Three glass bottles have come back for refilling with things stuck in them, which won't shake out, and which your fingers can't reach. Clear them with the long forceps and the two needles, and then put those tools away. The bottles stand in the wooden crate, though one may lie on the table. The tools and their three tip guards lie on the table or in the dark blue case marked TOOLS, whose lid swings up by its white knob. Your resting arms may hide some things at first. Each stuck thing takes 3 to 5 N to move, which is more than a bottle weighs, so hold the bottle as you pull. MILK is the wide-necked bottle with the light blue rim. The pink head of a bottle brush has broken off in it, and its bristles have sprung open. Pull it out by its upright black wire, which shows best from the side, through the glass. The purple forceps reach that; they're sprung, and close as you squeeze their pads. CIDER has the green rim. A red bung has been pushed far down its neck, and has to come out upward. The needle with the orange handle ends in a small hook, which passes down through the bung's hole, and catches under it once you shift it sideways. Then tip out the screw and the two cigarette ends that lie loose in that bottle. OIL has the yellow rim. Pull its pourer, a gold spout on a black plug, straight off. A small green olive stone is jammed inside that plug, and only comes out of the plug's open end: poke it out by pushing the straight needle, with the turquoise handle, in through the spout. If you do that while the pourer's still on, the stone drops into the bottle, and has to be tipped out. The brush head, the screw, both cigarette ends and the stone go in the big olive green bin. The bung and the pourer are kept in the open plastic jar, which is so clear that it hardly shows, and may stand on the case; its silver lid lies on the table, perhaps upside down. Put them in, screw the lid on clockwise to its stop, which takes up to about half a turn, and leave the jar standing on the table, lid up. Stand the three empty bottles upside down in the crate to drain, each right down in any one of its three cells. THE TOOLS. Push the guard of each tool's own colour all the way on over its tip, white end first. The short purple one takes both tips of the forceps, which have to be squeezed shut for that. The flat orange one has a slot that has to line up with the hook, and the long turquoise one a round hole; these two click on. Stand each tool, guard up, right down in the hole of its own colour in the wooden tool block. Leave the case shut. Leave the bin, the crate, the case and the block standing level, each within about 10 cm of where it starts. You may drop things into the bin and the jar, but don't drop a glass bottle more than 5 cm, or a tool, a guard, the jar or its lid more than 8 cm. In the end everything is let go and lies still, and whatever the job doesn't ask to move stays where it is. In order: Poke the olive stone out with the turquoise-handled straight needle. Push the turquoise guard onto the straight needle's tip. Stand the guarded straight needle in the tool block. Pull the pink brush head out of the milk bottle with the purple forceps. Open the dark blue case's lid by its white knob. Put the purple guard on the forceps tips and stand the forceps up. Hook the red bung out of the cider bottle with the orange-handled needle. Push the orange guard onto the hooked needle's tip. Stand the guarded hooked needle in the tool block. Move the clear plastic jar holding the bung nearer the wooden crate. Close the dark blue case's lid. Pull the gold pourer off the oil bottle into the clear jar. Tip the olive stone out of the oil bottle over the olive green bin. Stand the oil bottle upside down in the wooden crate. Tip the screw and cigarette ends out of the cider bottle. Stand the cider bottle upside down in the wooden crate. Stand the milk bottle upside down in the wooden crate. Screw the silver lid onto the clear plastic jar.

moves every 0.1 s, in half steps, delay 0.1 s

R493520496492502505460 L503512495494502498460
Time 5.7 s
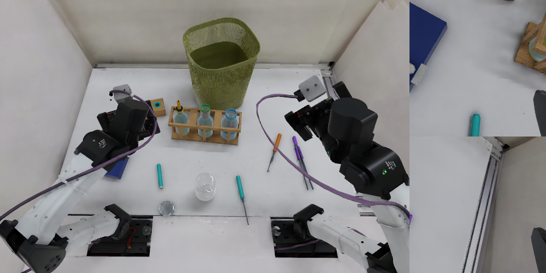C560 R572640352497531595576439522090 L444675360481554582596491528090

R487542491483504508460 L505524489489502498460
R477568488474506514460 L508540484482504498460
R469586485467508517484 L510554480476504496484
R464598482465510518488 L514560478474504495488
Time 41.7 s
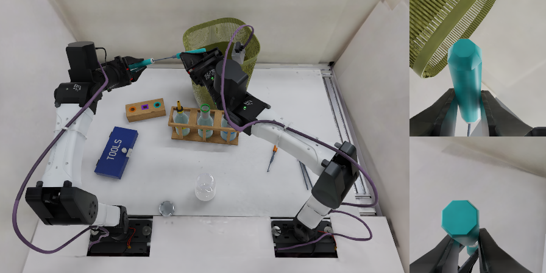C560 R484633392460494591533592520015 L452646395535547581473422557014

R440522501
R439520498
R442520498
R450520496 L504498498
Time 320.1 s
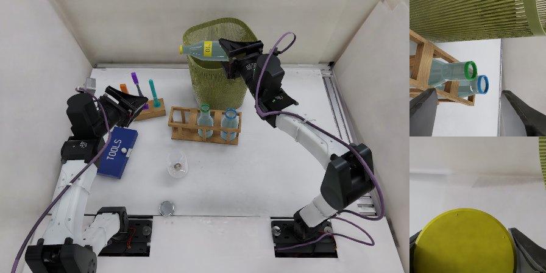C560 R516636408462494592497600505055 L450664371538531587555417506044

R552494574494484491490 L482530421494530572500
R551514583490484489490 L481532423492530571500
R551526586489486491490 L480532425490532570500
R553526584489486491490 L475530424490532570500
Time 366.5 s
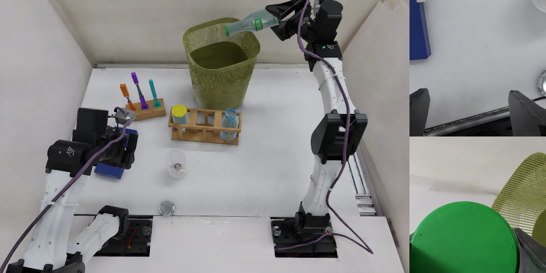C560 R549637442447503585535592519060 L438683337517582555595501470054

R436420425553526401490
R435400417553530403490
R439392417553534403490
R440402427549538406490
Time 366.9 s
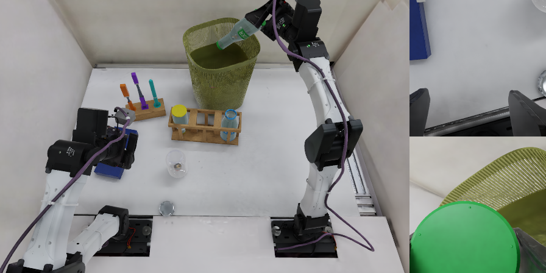C560 R533633434455510589572562530060 L438683337517582555595501470054

R442422436545542405490
R449446450536544409490
R456462462529546411490
R489474483520540437490
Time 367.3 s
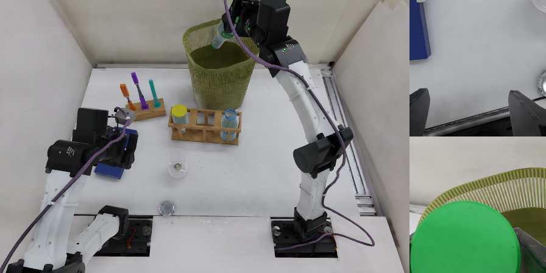C560 R516623423469506595593521530060 L438683337517582555595501470054

R514500504509532456490
R571524522494514498490
R614518534488498533490
R564500515497504512490
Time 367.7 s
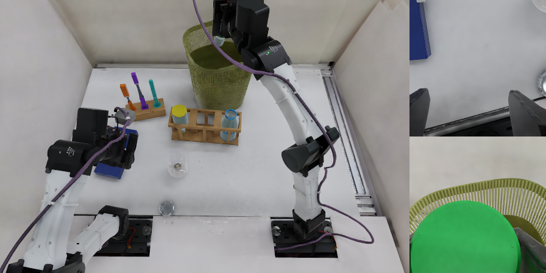C560 R521631427478514597597511521060 L438683337517582555595501470054

R495458482513512484490
R443418458526508479490
R420432455523498484490
R468482479508500488490
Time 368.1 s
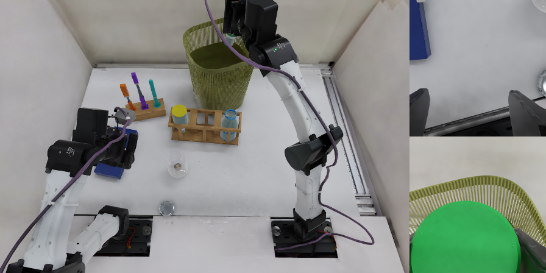C560 R514622422477507597597505522060 L438683337517582555595501470054

R524500511503512492490
R540500519502514494490
R528494511502510497490
R512492503504504498490
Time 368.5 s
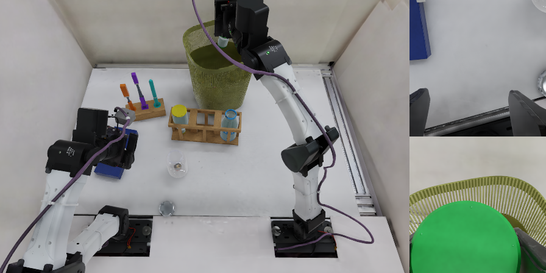C560 R517624424482508598598502518060 L438683337517582555595501470054

R502490497
R496492495
R495492497
R496492495
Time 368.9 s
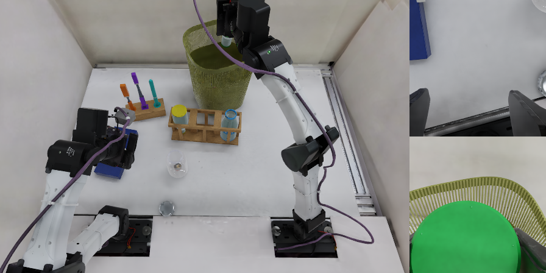C560 R517624424483508598599500517060 L438683337517582555595501470054

R498492496
R499492497
R502488494
R502484494
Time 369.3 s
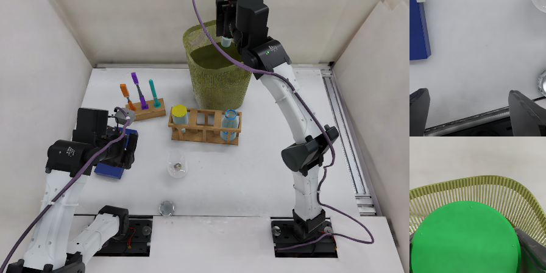C560 R517625425483508598599500517060 L438683337517582555595501470054

R500486493
R502488494
R503488492
R504490493
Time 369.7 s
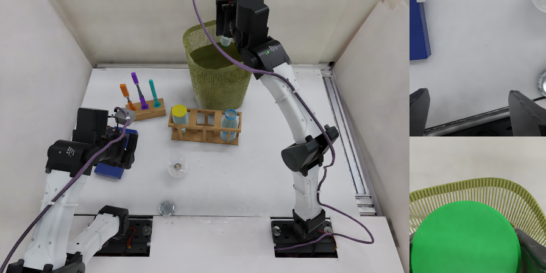C560 R517624425483508598599501517060 L438683337517582555595501470054

R502490494
R501494496
hold
hold
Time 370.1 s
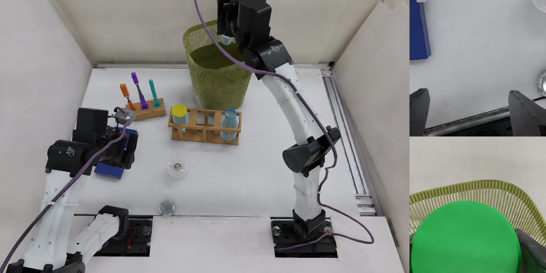C560 R518623424483507598599501517060 L438683337517582555595501470054

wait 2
R501502498
R503500495
R508498484
R514496471
R524488451
R531478437502502501490
